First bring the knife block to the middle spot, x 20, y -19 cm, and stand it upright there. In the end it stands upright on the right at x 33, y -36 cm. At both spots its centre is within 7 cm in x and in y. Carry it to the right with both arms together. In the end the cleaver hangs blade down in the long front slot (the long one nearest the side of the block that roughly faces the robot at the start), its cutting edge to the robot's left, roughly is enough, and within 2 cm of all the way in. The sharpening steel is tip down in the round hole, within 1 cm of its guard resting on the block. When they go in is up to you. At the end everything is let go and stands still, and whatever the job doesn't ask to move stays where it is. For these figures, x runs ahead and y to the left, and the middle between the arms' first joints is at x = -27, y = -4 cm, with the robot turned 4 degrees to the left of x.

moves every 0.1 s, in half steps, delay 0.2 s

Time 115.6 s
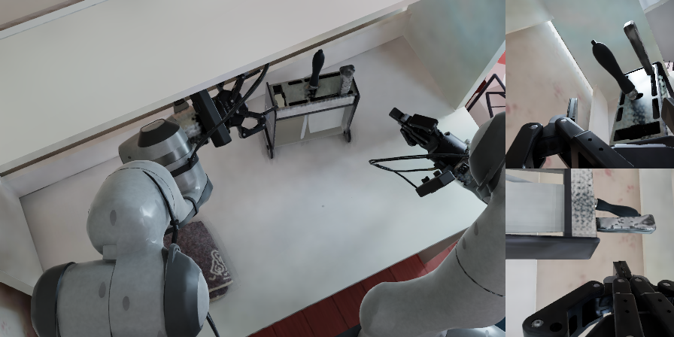C567 R577762395420484558509401485000e600664317 L511747401585503552545547424080e459671274

L530498510473508485500
L532500510475506486500
L530502512479506487500
L524502510482504490500
L512500508489504494500
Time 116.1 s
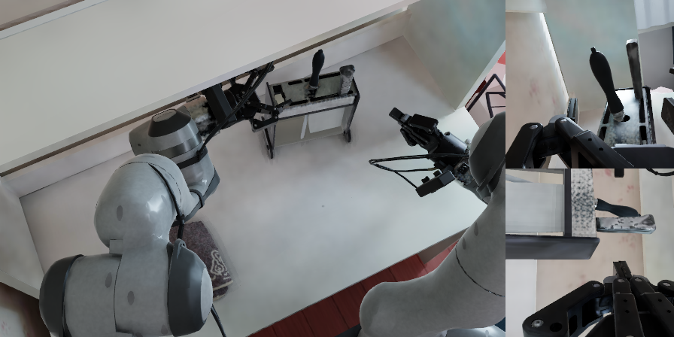C567 R577762395420484558509401485000e600664317 L518746403589502546545520413080e460674276

L511500506491502495500
L513500506489502494500
L517502506489504494500
L515502507489504494500
L513502506489502494500
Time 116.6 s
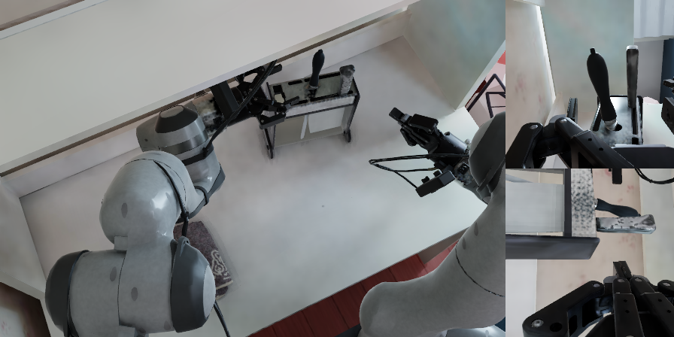C567 R577762395420484558509401485000e600664317 L522746404590501543543508410080e460676278

L511500506493502496500
L507500504
L503500505
hold
hold
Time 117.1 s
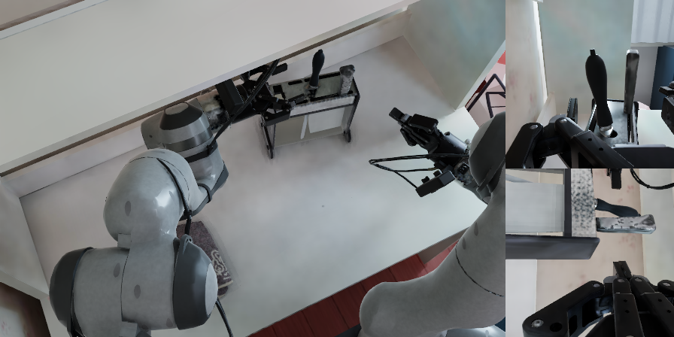C567 R577762395420484558509401485000e600664317 L525746405591501542542501409080e461677279

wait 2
L523502512
L548502522
L562502529
L554500528
L528498517
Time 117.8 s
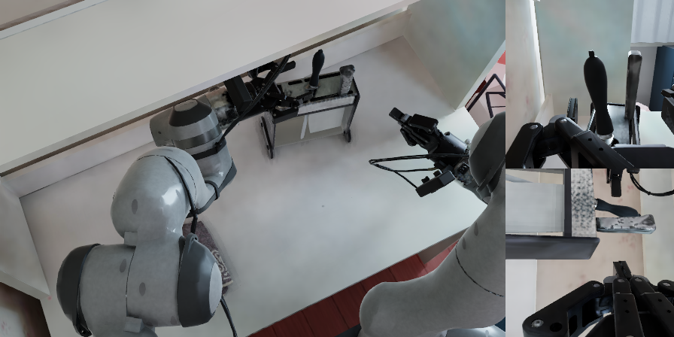C567 R577762395420484558509401485000e600664317 L531746407591501541541501409080e463679281

L522500511
L525500508
L523500507
L513500498
L504498487
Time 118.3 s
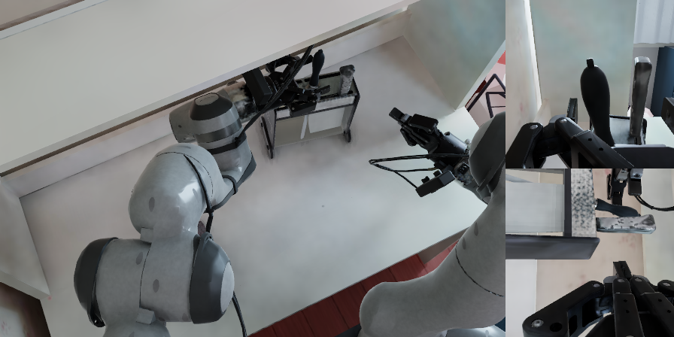C567 R577762395420484558509401485000e600664317 L540746410591501541541501409080e466682283

L504498487
L505498485
L502500488
L502500486
L504496487
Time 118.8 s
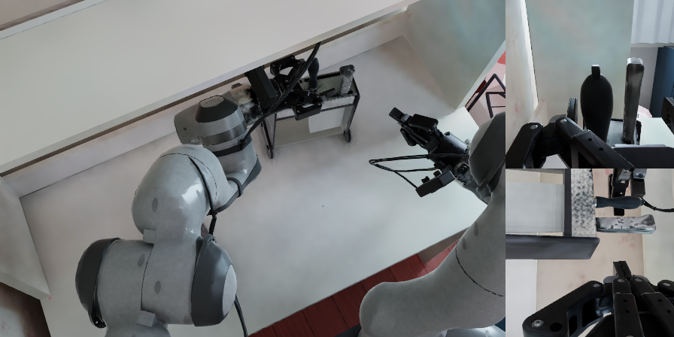C567 R577762395420484558509401485000e600664317 L542747408591501541541501409080e467681282

L503498484
L503498484
L501498490
L499498496
hold
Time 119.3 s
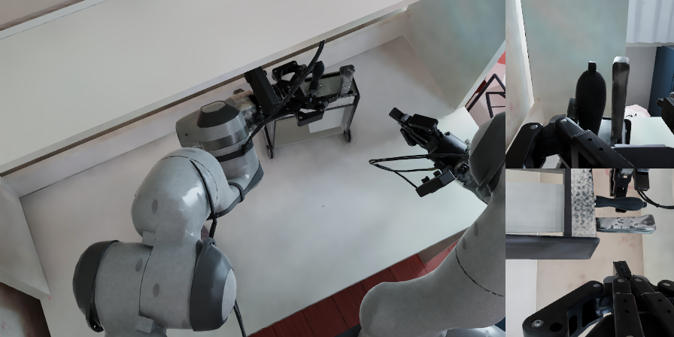C567 R577762395420484558509401485000e600664317 L543747405591501541541501409080e467679281

hold
hold
hold
L487496502
L473494504
L451492490
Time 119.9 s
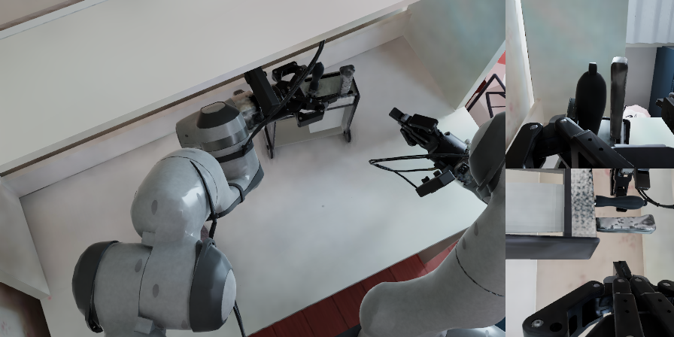C567 R577762395420484558509401485000e600664317 L542747405591501542542501409080e467678280

L439496474
L456496475
L463496471
L462500462
L455498462
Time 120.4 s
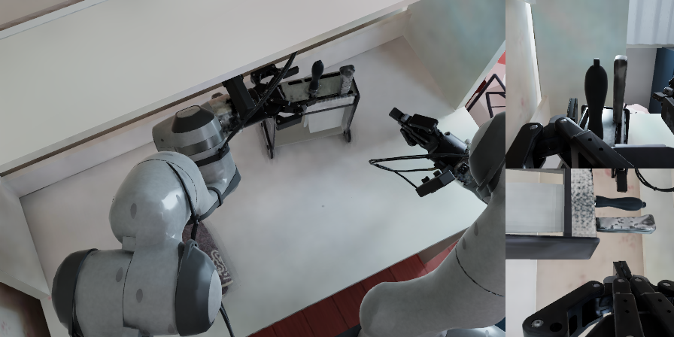C567 R577762395420484558509401485000e600664317 L531745402591500542542501409080e462674277

L455496456
L466498455
L465500451
L474496470
L482500477
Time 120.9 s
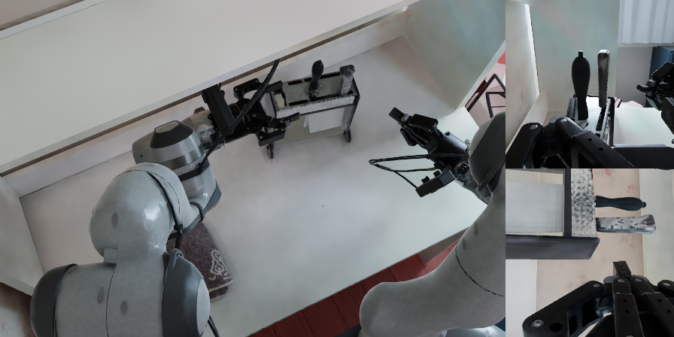C567 R577762395420484558509401485000e600664317 L521744391591501542542501409080e459668272

L486500479
L481500475
L481498479
L488500486
L490500486
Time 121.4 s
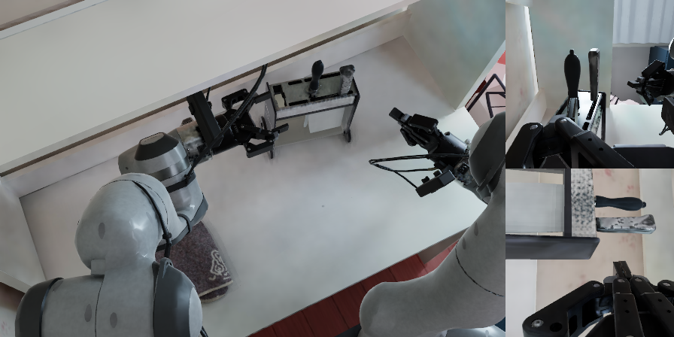C567 R577762395420484558509401485000e600664317 L515744385591500542542501409080e457664267

L490498486
L490500486
L489500488
L492500491
L496500494
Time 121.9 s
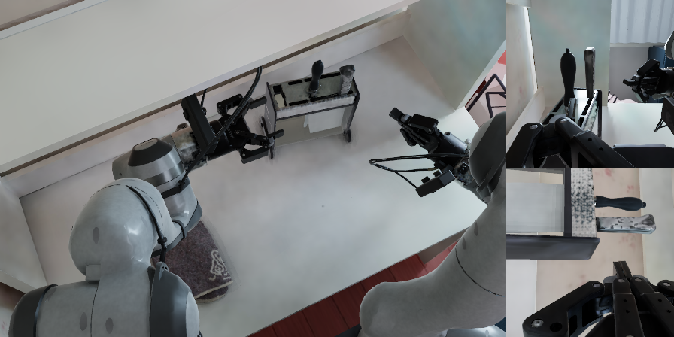C567 R577762395420484558509401485000e600664317 L513744382591500542542501409080e457663265

hold
hold
hold
R500500500500500500540
R500500500500500500540
R500500500500500500540
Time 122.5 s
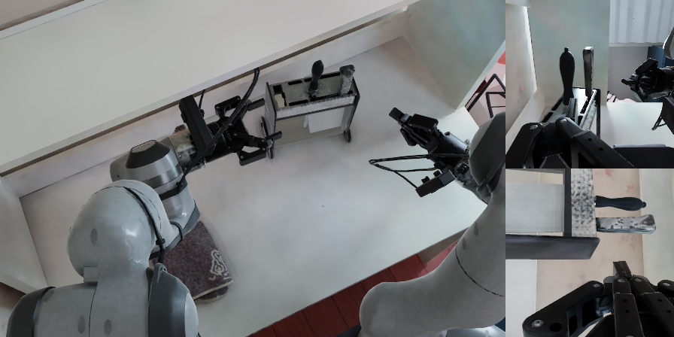C567 R577762395420484558509401485001e600664317 L512744381591501542542501409080e456663265

R500500500500500500540
R500500500500500500540
R500500500500500500540
R500500500500500500538
R500500500500500500529
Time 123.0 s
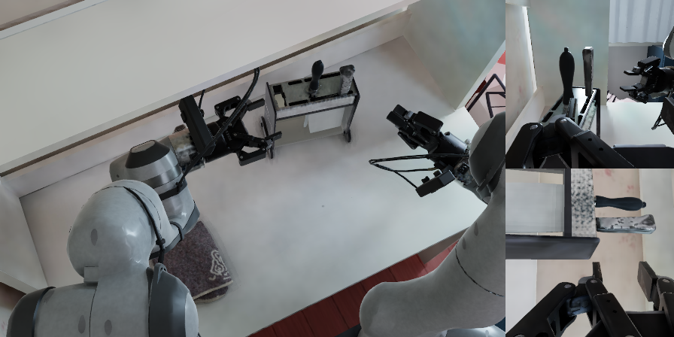C567 R577762395420484558509401485045e600664317 L512744381591501542542501409080e456663265

R500500500500500500520
R500500500500500500510
hold
hold
hold
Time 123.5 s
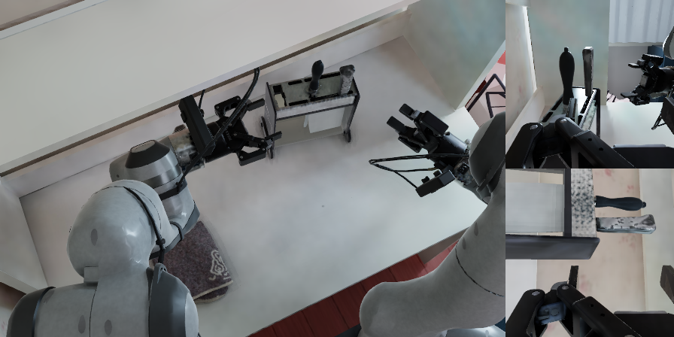C567 R577762395420484558509401485079e600664317 L512744381591501542542501409080e456663265

hold
hold
hold
hold
hold
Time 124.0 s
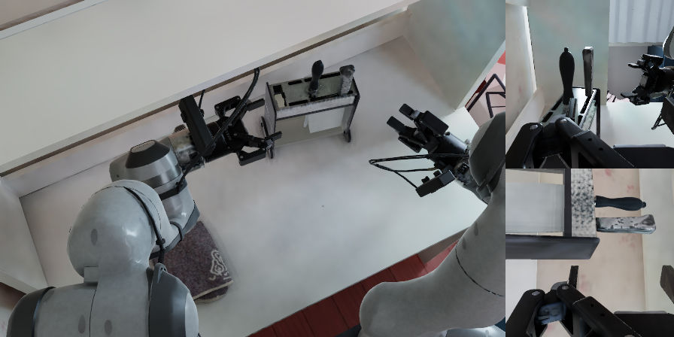C567 R577762395420484558509401485079e600664317 L512744381591501542542501409080e456663265

hold
hold
hold
hold
hold
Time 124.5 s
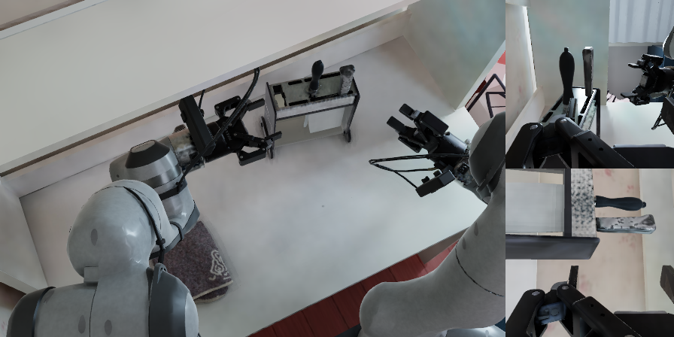C567 R577762395420484558509401485079e600664317 L512744381591501542542501409080e456663265

hold
hold
hold
hold
hold
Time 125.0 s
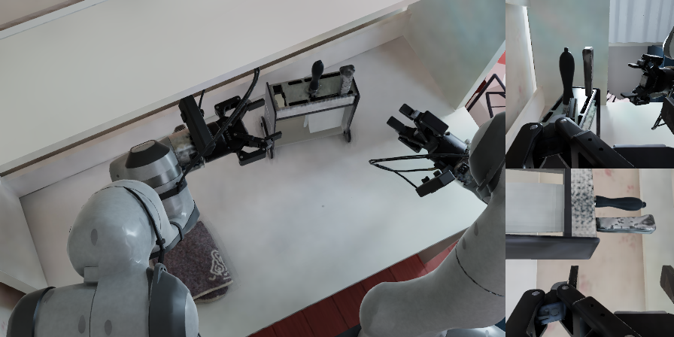C567 R577762395420484558509401485079e600664317 L512744381591501542542501409080e456663265

done
